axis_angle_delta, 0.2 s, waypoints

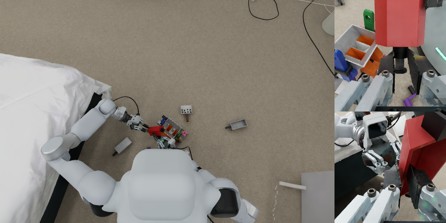R 331 71 326, 68 72 12, 69 -58 -42, 12. L 357 100 282, -32 -81 -48, -94 31 11, 18. Camera 43 -14 1495, 34 0 -94, 1 -100 0

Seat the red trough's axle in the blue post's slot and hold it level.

right gripper: 0.0
left rotation: 0.63 -0.70 0.35 0.1; gripper: 0.3
